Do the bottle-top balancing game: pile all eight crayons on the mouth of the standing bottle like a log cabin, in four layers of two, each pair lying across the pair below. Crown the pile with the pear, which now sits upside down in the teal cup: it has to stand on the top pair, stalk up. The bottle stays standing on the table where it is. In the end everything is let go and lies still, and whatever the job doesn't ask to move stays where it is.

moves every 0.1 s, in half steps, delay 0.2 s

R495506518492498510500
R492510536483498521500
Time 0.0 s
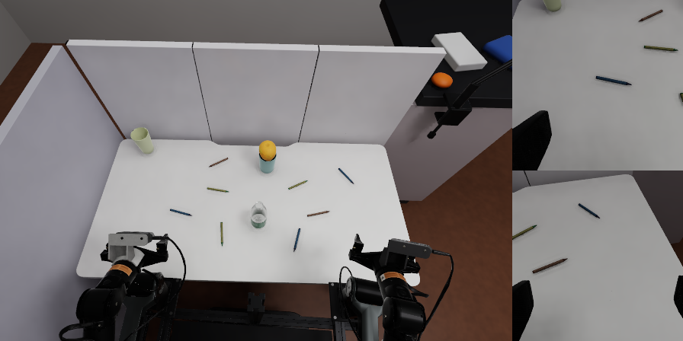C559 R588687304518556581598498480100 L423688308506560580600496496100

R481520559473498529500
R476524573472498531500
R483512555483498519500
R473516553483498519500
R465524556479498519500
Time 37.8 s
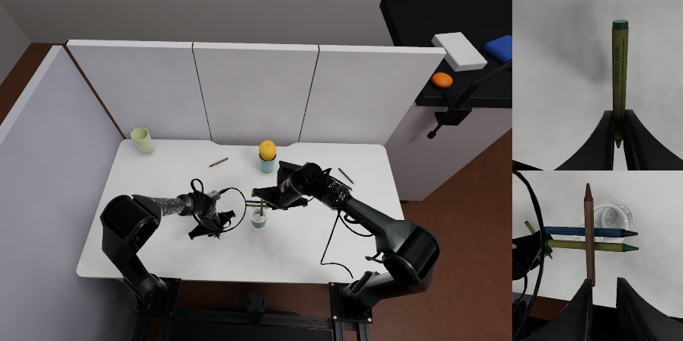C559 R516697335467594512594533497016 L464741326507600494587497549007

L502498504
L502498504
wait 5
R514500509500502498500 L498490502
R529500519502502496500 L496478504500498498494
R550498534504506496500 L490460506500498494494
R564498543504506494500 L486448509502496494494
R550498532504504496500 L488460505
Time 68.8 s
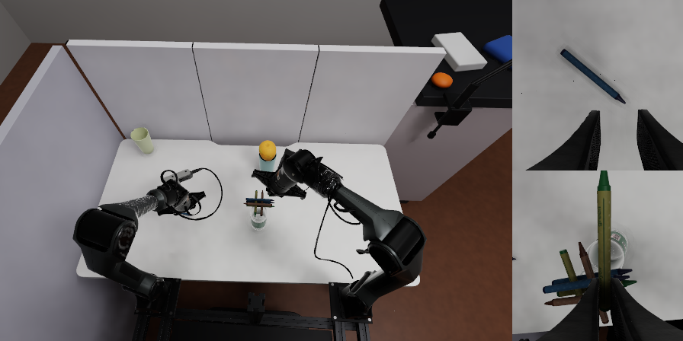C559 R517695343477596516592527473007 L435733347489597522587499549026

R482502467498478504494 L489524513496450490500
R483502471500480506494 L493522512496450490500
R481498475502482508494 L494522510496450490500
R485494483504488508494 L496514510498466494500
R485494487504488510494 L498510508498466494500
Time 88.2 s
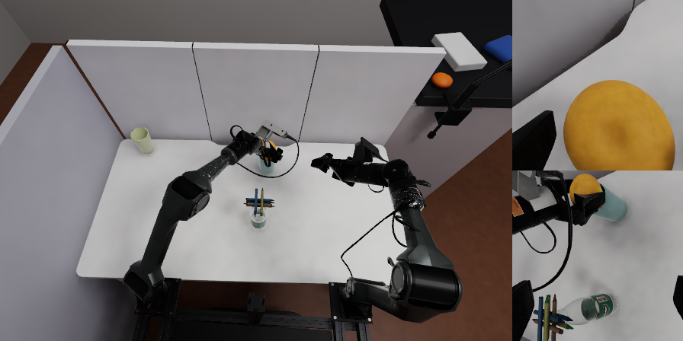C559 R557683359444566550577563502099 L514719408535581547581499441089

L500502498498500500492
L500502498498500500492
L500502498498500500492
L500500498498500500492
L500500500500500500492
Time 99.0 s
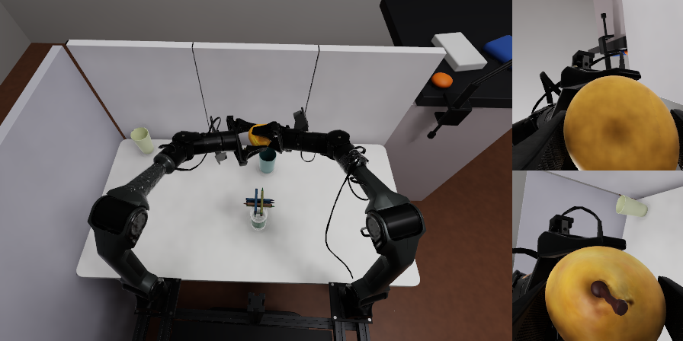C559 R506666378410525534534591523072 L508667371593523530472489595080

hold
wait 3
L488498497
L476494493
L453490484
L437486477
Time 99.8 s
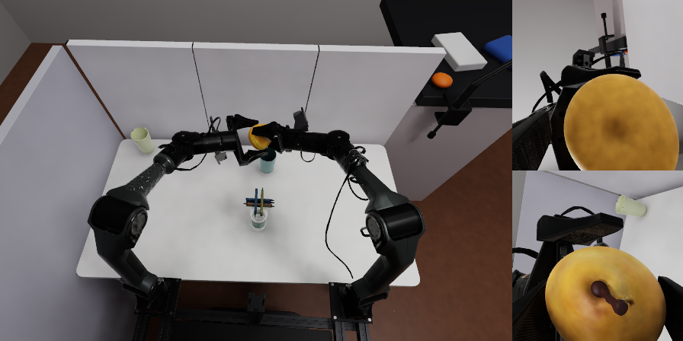C559 R506666378410526534534591523072 L507666371593523530472490595099

L427484476502498500500
L425486480
R499506482508494492500 L430490495502492502500
R498512466515488481500 L434492511502488502500
R497518448523482473500 L439496519502484504500
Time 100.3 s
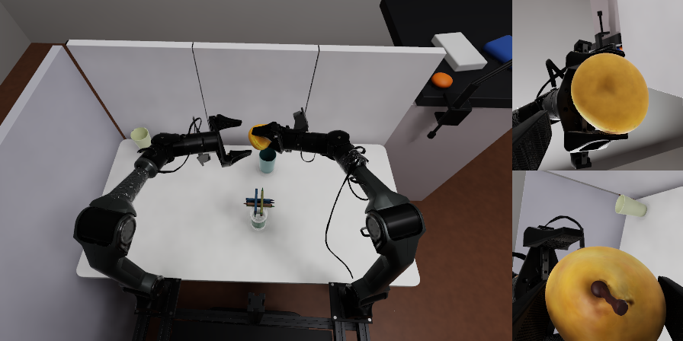C559 R506667378410526534535591523072 L493663368592522532469489595099

R499516436528478469500 L441496521502484502500
R501516434530474466500 L445498517500484502500
R505518434530474466500 L447498515500484502500
R509522433530474466500 L453498512500486502500
R511522431530472466500 L455498512502486502500
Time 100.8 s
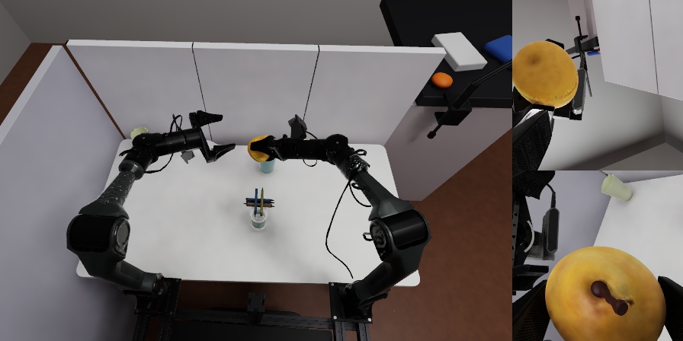C559 R506671368412539527548577543072 L481662373587522543459488590099

R515522435530470466500 L458498510502488502500
R517522437528470467500 L460498508502488502500
R521524439528472467500 L466498508502490502500
R523524441528472467500 L470498505500492502500
R527526443528472467500 L474500503500492502500
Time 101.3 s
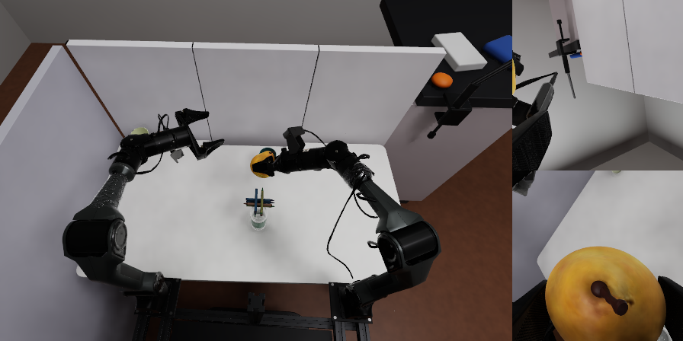C559 R508677356418554520553555565072 L473661376583522551451487586099

R531524446528470467500 L476500503500494502500
R534524448528470467500 L482500501
R534524452526472469500 L486502501500496502500
R534522456525474471500 L492500498
R534520462525474473500 L496500496
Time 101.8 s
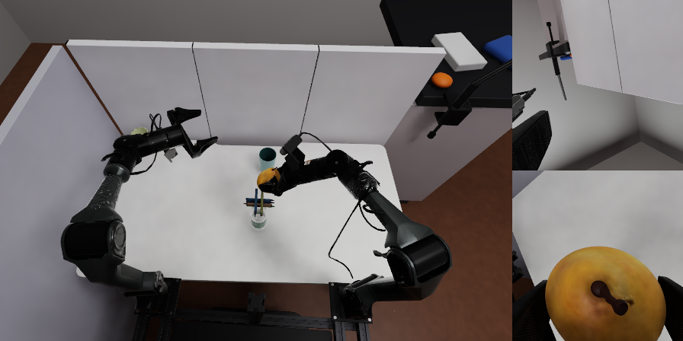C559 R513682346428568516547530583072 L469660377581523554447487584099

R534516468523478475500 L498502496
R531514470519480477500 L498502496
R523508479513486483500 L498502498
R519506483509488486500 L498502498
R519504485509490488500
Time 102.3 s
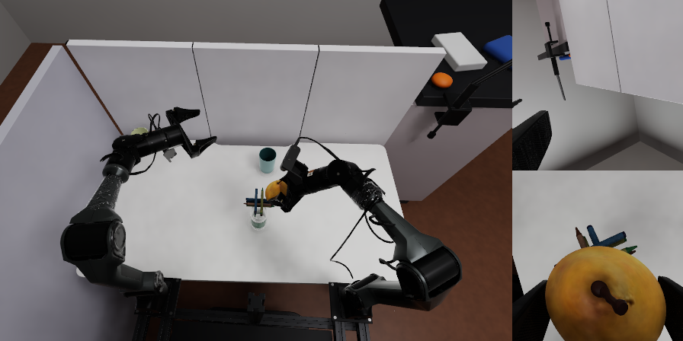C559 R519685340437576516538511592072 L469660377581522555447486584099

R517504485509490488500
R517504485509490488500
R517504485509490490500
R515504487506492492500
R513502489506494492500
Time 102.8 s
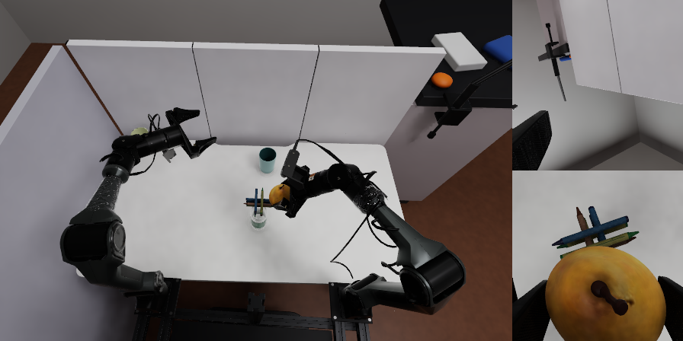C559 R521687338442580517532503595072 L468660377581523555447486584099

R513502489506494492500
R512500491504496494500
R508498494
R506496496
R504496496
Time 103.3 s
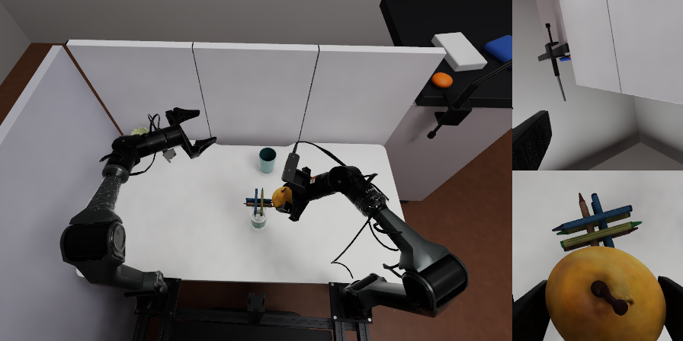C559 R523688337444581517529500596072 L468660377581523555447486584099

R504496496
R504496496
R504496498
R502498498
hold
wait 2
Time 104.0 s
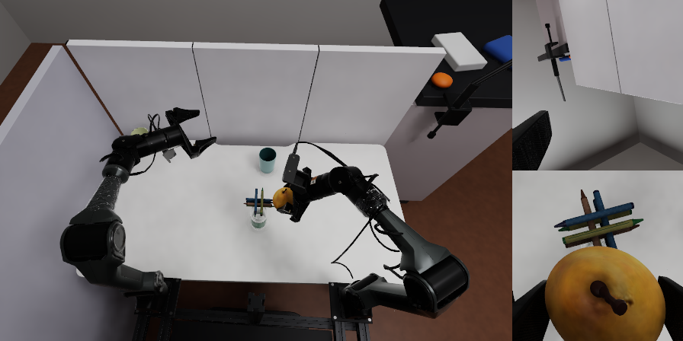C559 R523687337445582517528499596072 L468660377580523555447486584099

hold
R482500507
R465500512
R451500518
R443502529502502502500
R445506531
R447508531
R463506524
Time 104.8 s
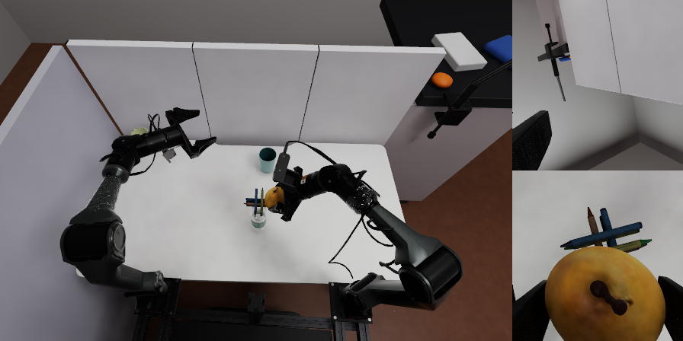C559 R515687338445582516527500596072 L468660377580523555447486584099

R469506522
R471508521502502504500
R475506519
R475508519
R475506515
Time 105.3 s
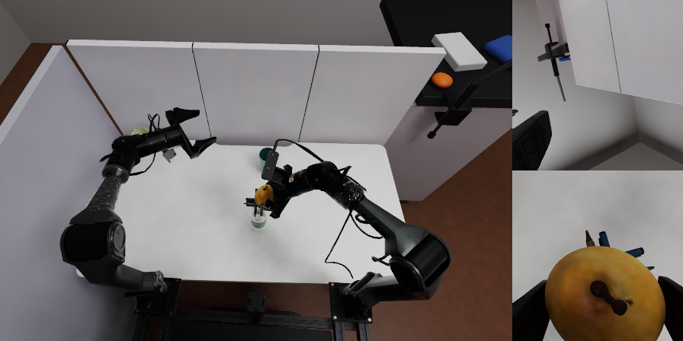C559 R510689340445582516527499596072 L468660377580523555447486584099

R477506515
R479508515
R481510515
R483510515
R485508515
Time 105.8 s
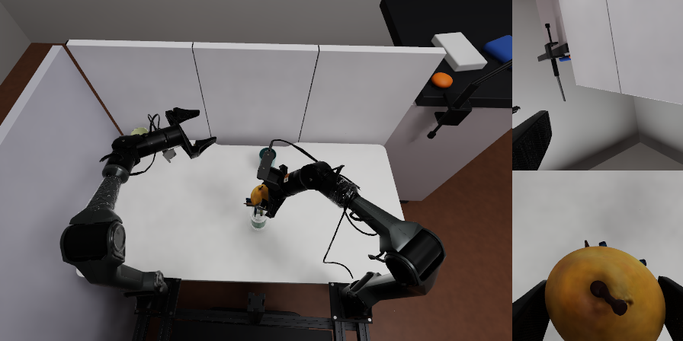C559 R507691341445582516527499596072 L468660377580523555447486584099

R487506513
R489504511
R491504510
R492502510
R492502510
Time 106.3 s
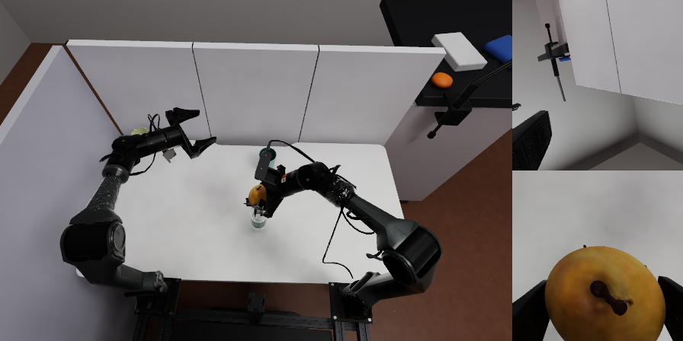C559 R505692342445582516527499596072 L468660377580523555447486584099

R492502508
R494500506
R496498502
hold
hold
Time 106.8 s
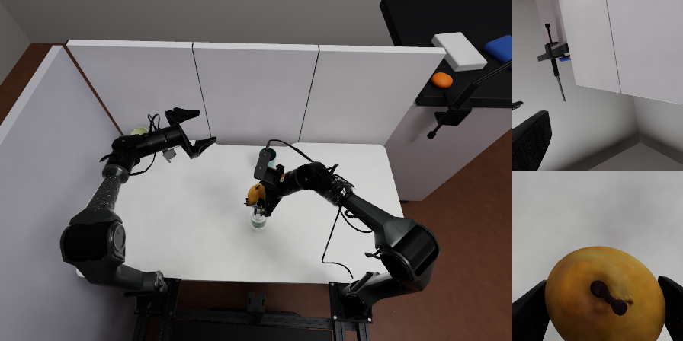C559 R505692343444581517528499596072 L468660377580523555447486584099

hold
R502502500
R504504502
R504508502
R506510502
R506512500
R508514498
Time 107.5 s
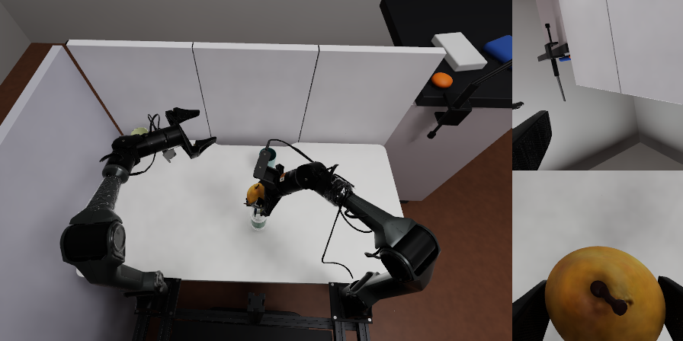C559 R504692343443580518528499596072 L468660377580523555447486584099

R508514498
R508512498
R506510500
R506510500
R508510500
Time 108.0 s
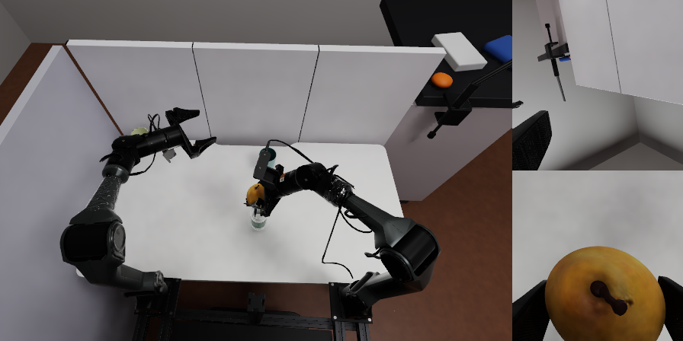C559 R504693343443580517528499596072 L468660377580523555447486584099

R506508500
R504506500
hold
R502502500500500500528
R502502500500500500528
R500500500500500500517
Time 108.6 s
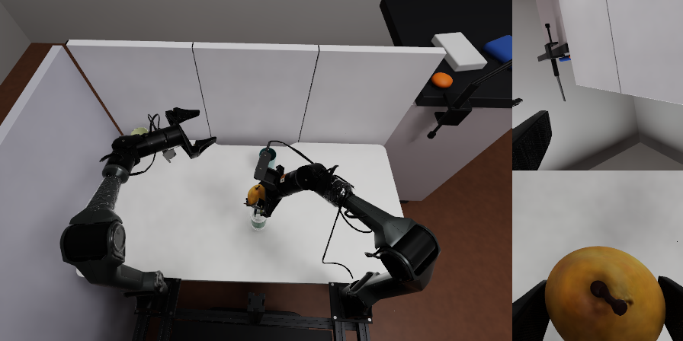C559 R505694343444581517528499596082 L468660377580523555447486584099

hold
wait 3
R516490495
R530482491
R545474484
R551468477
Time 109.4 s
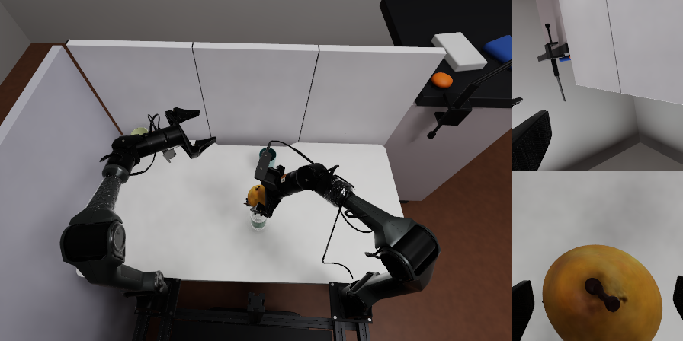C559 R506693343444581518529499596099 L468660377580523555447486584099

R553466475
R549468476
R547472476
R543474476
R539476478
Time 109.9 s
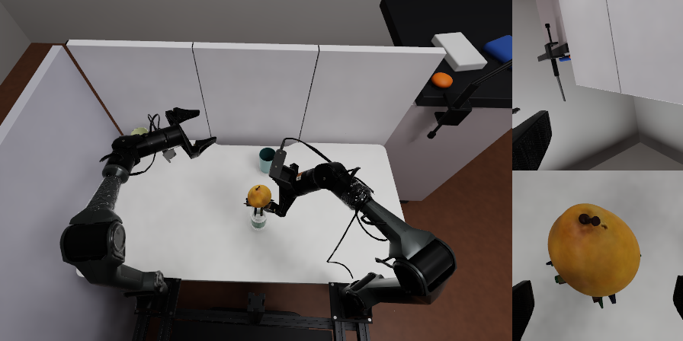C559 R516687341444580518529499596099 L468660377580523555447486584099

R535478478
R523484483
R519488483
R517488485
R519488485
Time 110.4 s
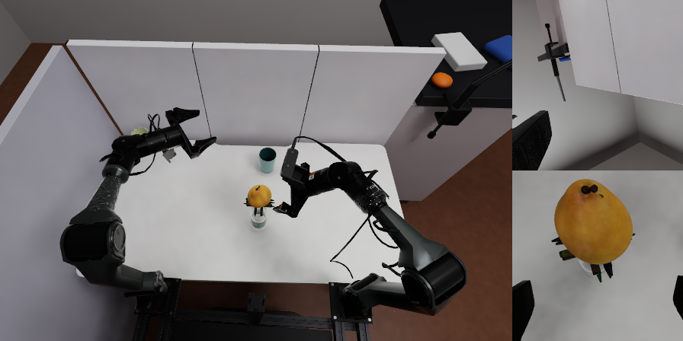C559 R522684339444581518529499596099 L468660377580523555447486584099

R517488485
R517488485
R513490485
R511490487
R511492487
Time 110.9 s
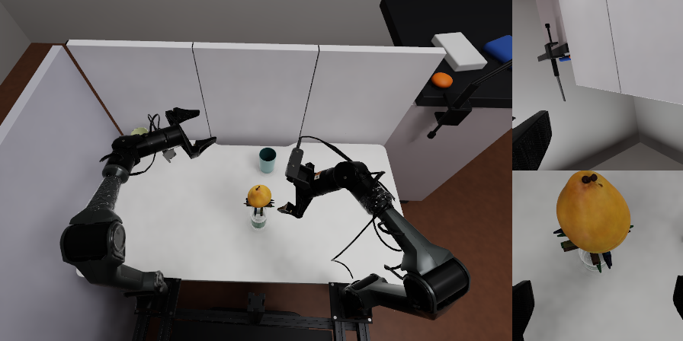C559 R525682338444581518529499596099 L468660377580523555447486584099

R509492488
R506494490
R504494490
R502494490
R502496490
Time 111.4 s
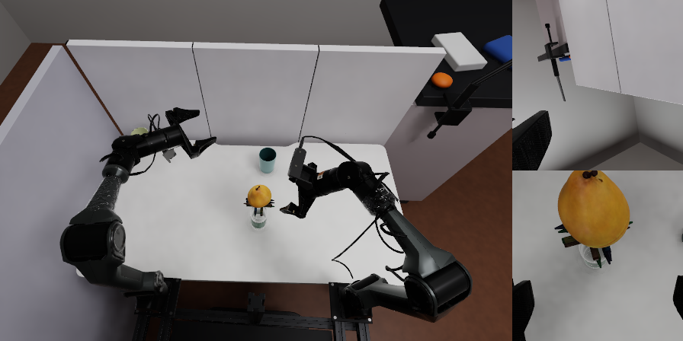C559 R526681337444581518529499596099 L468660377580523555447486584099

R502496490
R502496492
R502498494
hold
hold
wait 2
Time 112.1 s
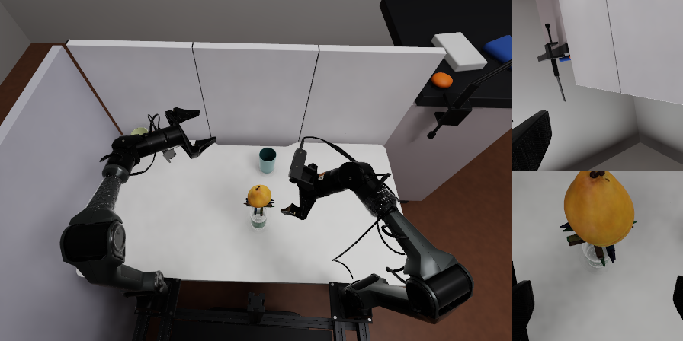C559 R526681336443581517528499596099 L468660377580523555447486584099

hold
hold
hold
hold
hold
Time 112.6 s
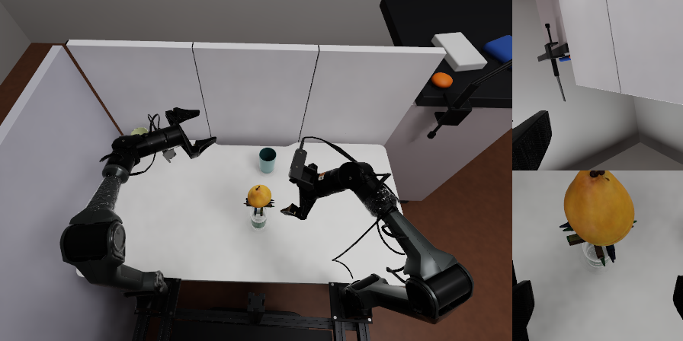C559 R526681336443581517528499596099 L468660377580523555447486584099

hold
hold
hold
hold
hold
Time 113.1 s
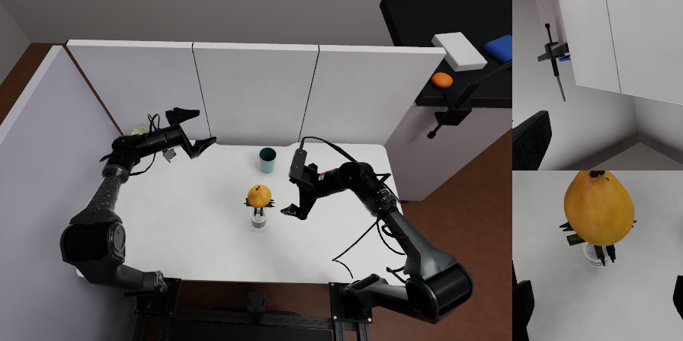C559 R526681336443581517528499596099 L468660377580523555447486584099

done
